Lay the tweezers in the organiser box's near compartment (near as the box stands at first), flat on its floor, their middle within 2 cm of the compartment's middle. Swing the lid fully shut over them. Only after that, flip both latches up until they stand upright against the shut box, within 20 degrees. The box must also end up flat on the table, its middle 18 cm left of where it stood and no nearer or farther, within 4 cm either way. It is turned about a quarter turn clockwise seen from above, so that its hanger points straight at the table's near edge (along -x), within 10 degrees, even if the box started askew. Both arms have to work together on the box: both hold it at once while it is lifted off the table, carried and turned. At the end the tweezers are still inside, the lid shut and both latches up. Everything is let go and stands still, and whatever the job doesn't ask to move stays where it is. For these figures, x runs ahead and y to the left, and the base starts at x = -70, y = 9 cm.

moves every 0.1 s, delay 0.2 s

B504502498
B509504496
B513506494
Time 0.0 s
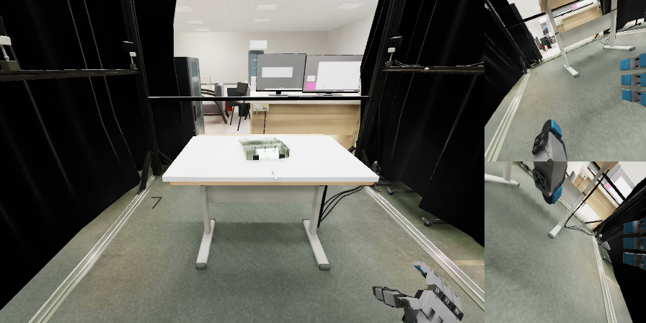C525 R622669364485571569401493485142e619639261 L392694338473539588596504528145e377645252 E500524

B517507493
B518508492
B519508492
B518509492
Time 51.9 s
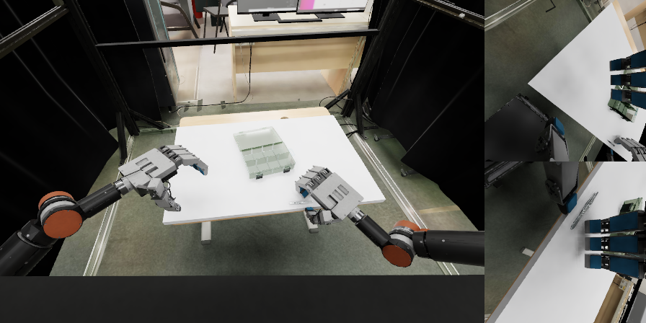C550 R560672349496595530511530405030e652613283 L453645341507600496518503598121e357628262 E500550

R500500500
hold
hold
R500500500
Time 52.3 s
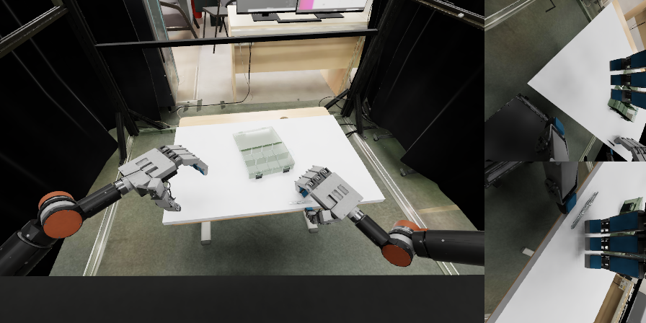C550 R560672349496595530511531405031e652613283 L453645341507600496518503598121e357628262 E500550

R501500499
R501500498
R500500498
R500501499
R500502500
R500502500
R500502500
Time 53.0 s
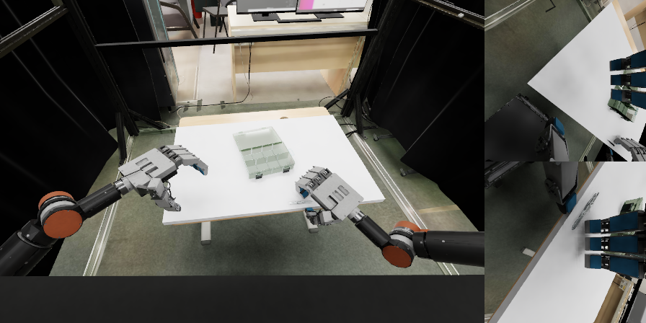C550 R560673349497595530511531405031e652613282 L453645341507600496518503598121e357628262 E500550

R500500500
hold
R500500500
R500499501
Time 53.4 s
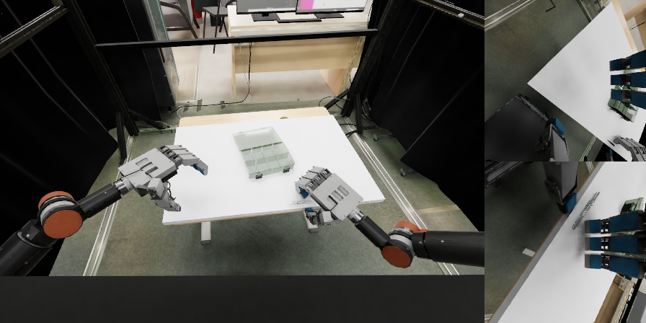C550 R560673349496595531511531405031e652613283 L453645341507600496518503598121e357628262 E500550

R501498501
hold
hold
R500500499500500500487
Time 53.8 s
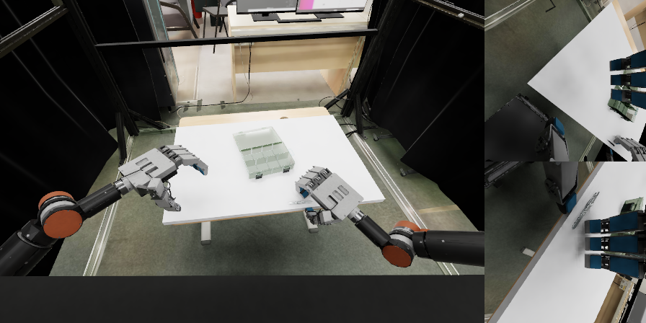C550 R560673349497595530511531405031e652613283 L453645341507600496518503598121e357628262 E500550

R499500498500500500487
R499501498
R500501498
hold
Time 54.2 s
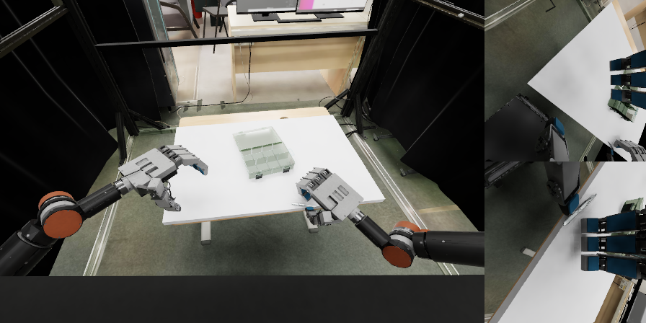C550 R560673348497595530511531405017e652613282 L453645341507600496518503598121e357628262 E500550

R500501499501500500496
R500502499501500500495
R500502499
R500501499
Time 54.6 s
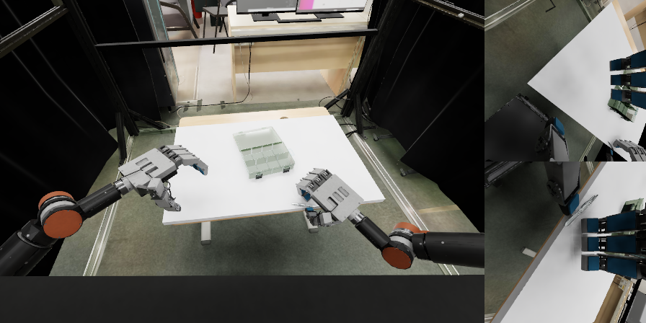C550 R560674348497595531511531406012e652614282 L453645341507600496518503598121e357628262 E500550

R500501499
hold
R500501499500500500488
R500502498500500500488
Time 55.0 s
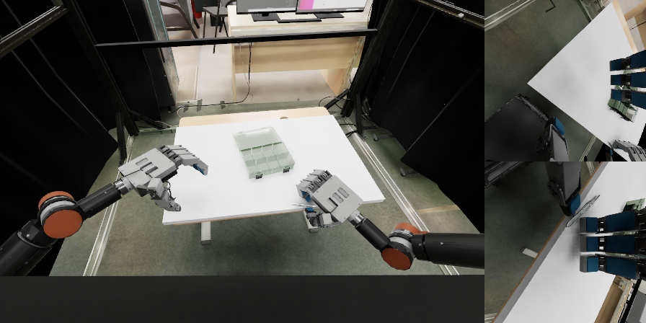C550 R560674348497595531511531406006e652614282 L453645341507600496518503598121e357628262 E500550

R500501499
hold
hold
hold
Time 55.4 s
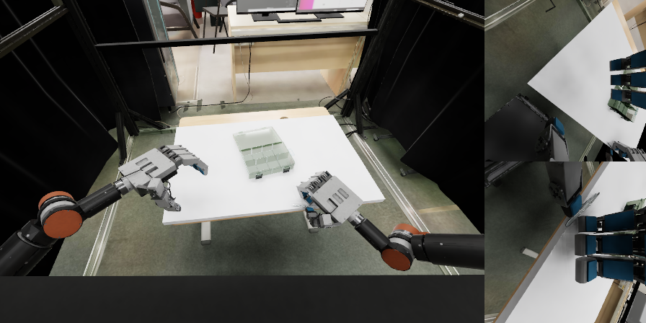C550 R560674347496595531511532406000e652614282 L453645341507600496518503598121e357628262 E500550

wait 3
R500498499 L501500494500501500500
R500496499 L503501488500502500500
R500494500 L503501486500503500500e500500491
R500496500 L502501492e504504491
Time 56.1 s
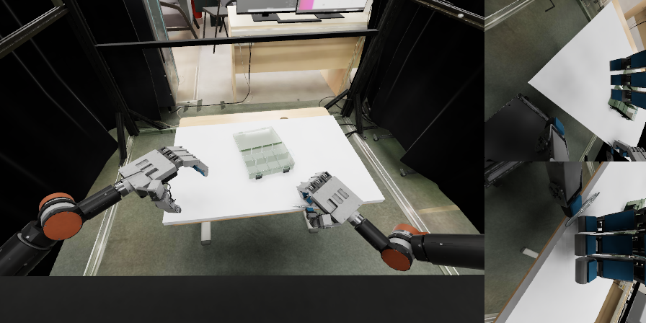C550 R560674347496595531511531406000e652614282 L454646339507600496520502598121e357628261 E500550

R500495503 L503501491499501499500
R500492505 L503500488
R500490506 L502501486500502501500e497495493
R499492504 L502499491e497498497
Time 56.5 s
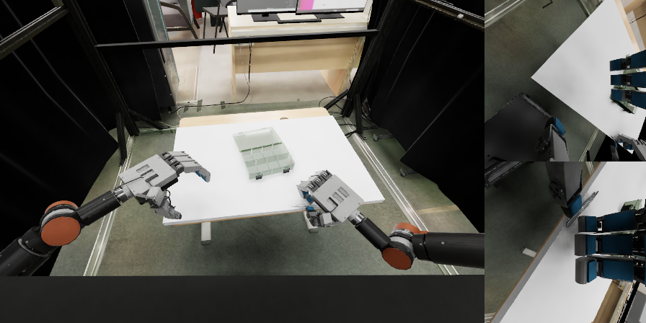C550 R560673348496595531511531406000e652613282 L455647335507600496522502597121e355627259 E500550

R499494506 L502501492500501500500
R499491509 L502501490500502500500
R499490510 L503501489e496497497
R499491509 L503501490500502500500e497498497
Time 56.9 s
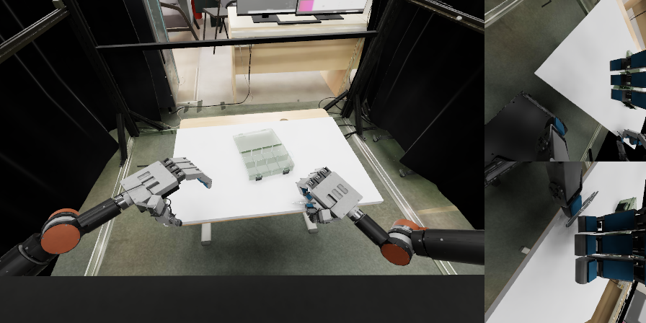C550 R558672349497595531510531406000e650612281 L455650329507600496526502596121e353627256 E500550

R495490506500499497500 L502500490e495499499
R491491504500499494500 L503501489499502499500
R490490504500498494500 L502500490
R489490504500498495500 L502502490500502500500e494501500
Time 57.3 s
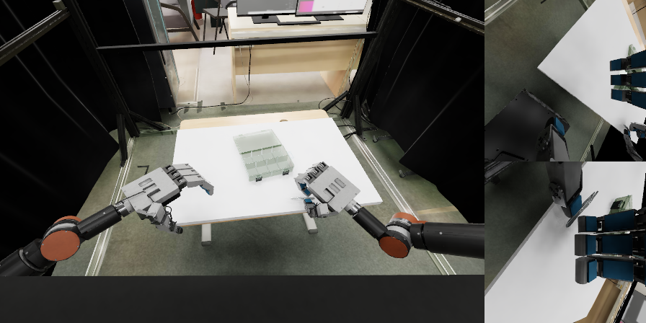C550 R557670352501595531513531406000e650611284 L456651324507600496529502596121e351627255 E500550

R494493503500499497500e501501503 L501501494
R492495500500498496500 L501501493500501500500
R489495500500498493500 L502500491500502500500
R486493499500498492500 L503500489e493498504
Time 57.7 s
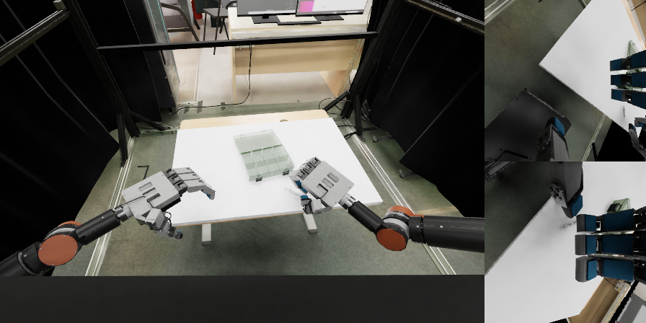C550 R553667353508595531518530406000e649610286 L457652321507600496531501595121e348625256 E500550

R487493499500498493500 L502501490500502500500
R487494499500497493500 L502501490501502500500
R487494499500497493500 L503501490501502500500e497502500
R486493499500497492500e493506504 L503501489500503500500e498503499
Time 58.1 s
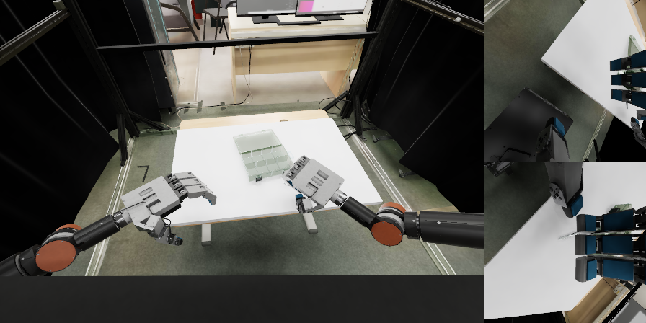C550 R547664353519593532525527407000e646609288 L458652316507600496534501594121e346623256 E500550

R486494499500498492500e491507503 L503501489
R486495499500498494500 L502502490500502500495e497499502
R486495498499497493500 L503502489500502500495
R487494499500497492500 L502502489500502500500
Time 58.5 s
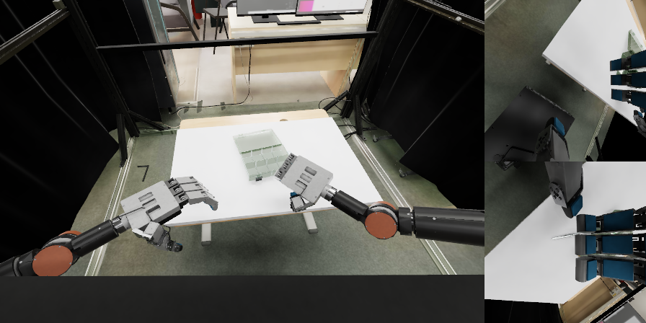C550 R542662353528590533531524408000e643609290 L459652312508600496537501593118e345621257 E500550

R486494498500498493500 L502501489500502500500
R486495498500498493500e485500508 L502501490500502500500
R485495498499497493500e484498509 L503502490500502500500
R486495498499497493500 L503502490501502500500e496493511
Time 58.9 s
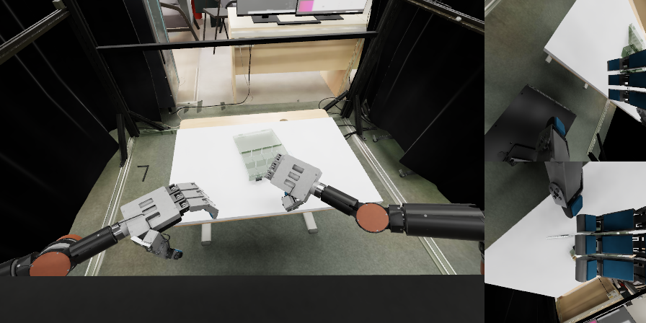C550 R536659353539585535538520410000e636606295 L460652307508600496540501592115e343618260 E500550

R487494499500497493500 L502501490500502500500e496492512
R492497499500499496500 L501501494
R492497499500499496500e490502503 L501501495500501500500
R491497499500498494500e487501503 L502502493500502500500
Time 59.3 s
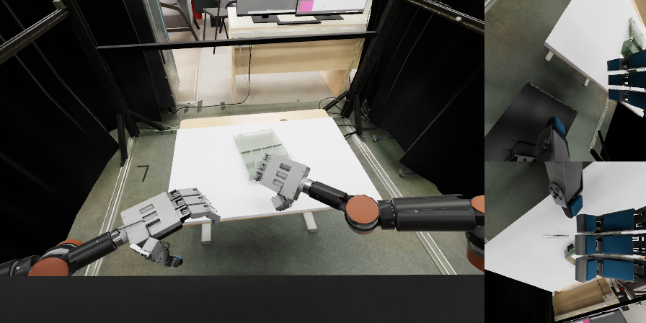C550 R532657352545582536542516410000e630604299 L461653304507600496542501591115e342616262 E500550

R489497498499498495500 L502502493e498495509
R491496499500498496500 L501501494
R493496500501498496500e490500503 L501501493500502500500
R494498500500499496500e489504500 L502501494
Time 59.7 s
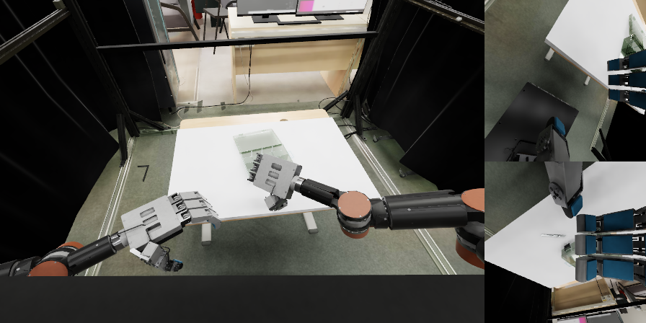C550 R528656352550578537545512412000e625602301 L462653301507600496543500590115e341615263 E500550

R494499498499500498500 L501501497
R494498499500499497500 L501501496e499496509
R495498499500499497500 L501501496e498493512
R495498500500499497500e493508497 L501501496500502500500
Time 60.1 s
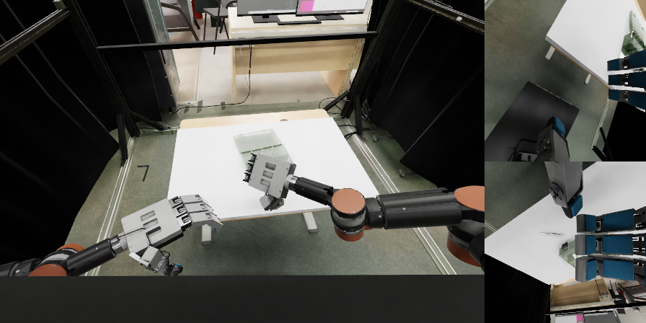C550 R526655352554575538547510412000e621602302 L462653299507600496545500590115e341614265 E500550

R496499500500499497500e493513494 L501501497
R495500497 L500501498
R496499499500499499500 L500501497
R497499500500499498500 L501500497
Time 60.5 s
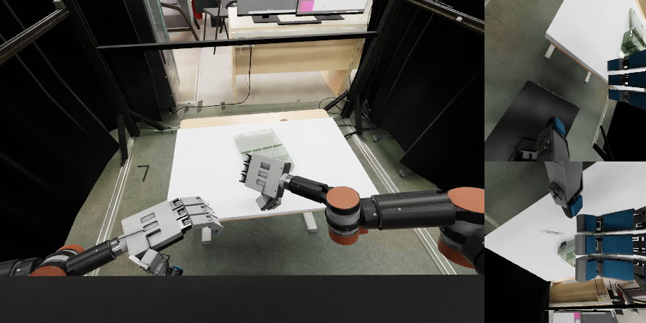C550 R524654352556573538548508413000e618603302 L463654298507600496546500589115e341612268 E500550

R497499500500499498500e494508496 L501500498e500495511
R497499500e494512494 L501500498e500493513
R497501498499500499500 L500501498
R498500499 L500501498500501500500
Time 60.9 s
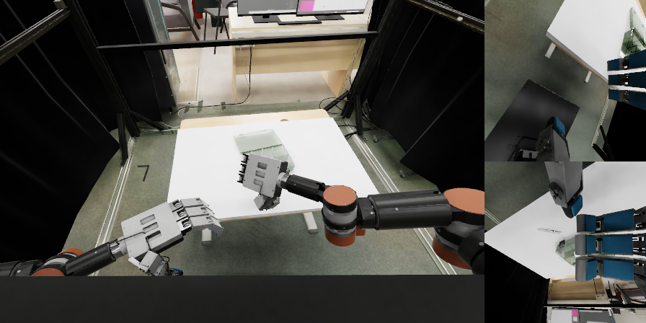C550 R523653352558572539550507414000e616603301 L463653297508600496546500589115e341612269 E500550

R498499500e495503499
R498499500500500499500e495504499 L500501499
R497500499500500498500 L500501498e501496509
R497499499 L501501498e501495511
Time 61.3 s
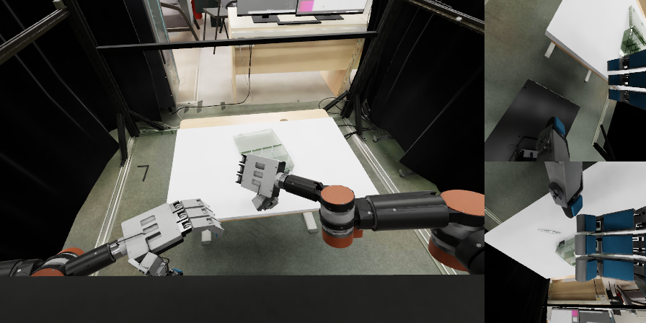C550 R522653352559570539550506414000e615604301 L463654296507600496547500588115e341610271 E500550

R498499500500499499500 L501501498
R498500500 L500501498500501500500
R498499500500500498500 L500501498
hold
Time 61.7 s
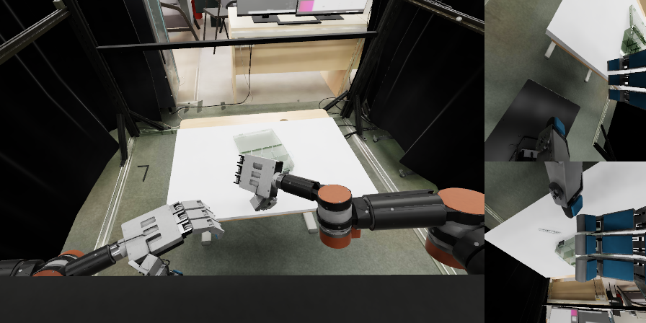C550 R521653351560569540551505414000e613603302 L463654295508600496547500588115e342609273 E500550

Le501497507
Le501497507
hold
hold
